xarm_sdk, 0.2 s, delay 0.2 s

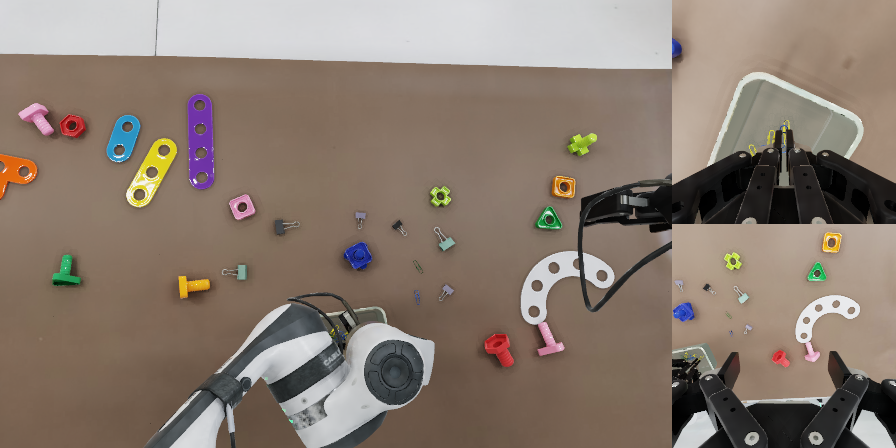R 539 -356 346, -2 1 -100, -8 -100 -1, 88. L 362 -54 45, 0 3 -100, -83 -55 -1, 7. Camera 451 16 883, 15 -3 -99, 1 -100 3
right.set_servo_cartesian([539.1, -356.0, 346.5, -179.5, 1.1, -4.4])
right.set_gripper_position(849)
left.set_servo_cartesian([362.0, -53.6, 45.2, -179.3, 1.5, -56.4])
left.set_gripper_position(63)

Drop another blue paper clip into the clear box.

right.set_gripper_position(850)
left.set_servo_cartesian([361.9, -51.0, 51.5, -180.2, 0.1, -56.4])
left.set_gripper_position(0)
